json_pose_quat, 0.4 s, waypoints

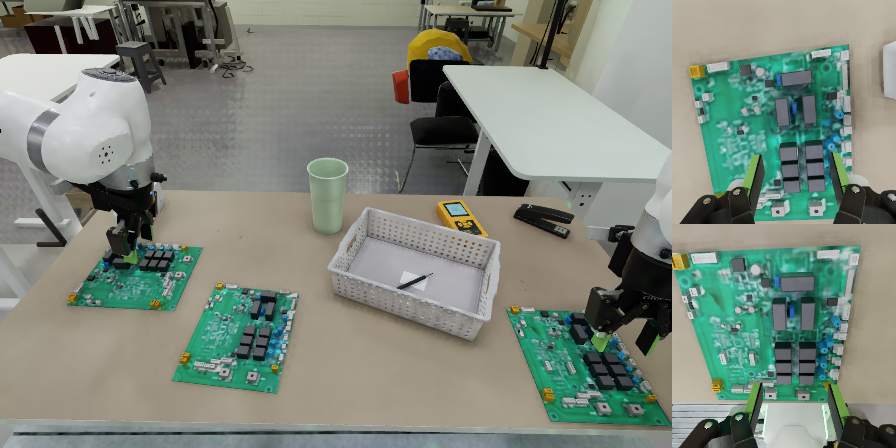R 260 -423 68, -19 1 -98, -6 -100 0, 59. L 492 405 51, 1 19 -98, 100 -7 0, 60. Camera -66 23 559, 78 -2 -62, -1 -100 2
{"right": {"position": [0.260, -0.423, 0.068], "rotation": [0.004, -0.995, 0.028, 0.095], "gripper": 0.059}, "left": {"position": [0.492, 0.405, 0.051], "rotation": [0.066, -0.728, -0.679, -0.070], "gripper": 0.060}}

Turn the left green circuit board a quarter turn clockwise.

{"right": {"position": [0.259, -0.422, 0.083], "rotation": [0.001, -0.995, 0.027, 0.095], "gripper": 0.060}, "left": {"position": [0.493, 0.404, 0.050], "rotation": [0.065, -0.728, -0.679, -0.069]}}
